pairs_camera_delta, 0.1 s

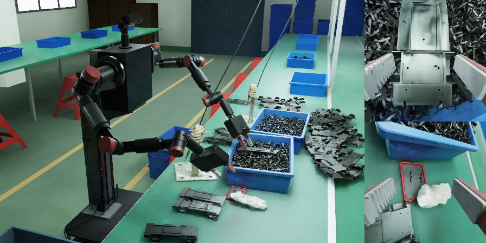R 190 219 1638, 67 56 49, 72 -32 -62, 69. L 333 121 1913, 48 87 -13, -52 16 -84, 70. Camera 894, 0 -94 -34

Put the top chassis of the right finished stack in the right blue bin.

R: position x=+0 y=+0 z=+0 grip=+1 | L: position x=-6 y=-7 z=+3 rotation rx=+0.2 ry=-0.1 rz=+0.3
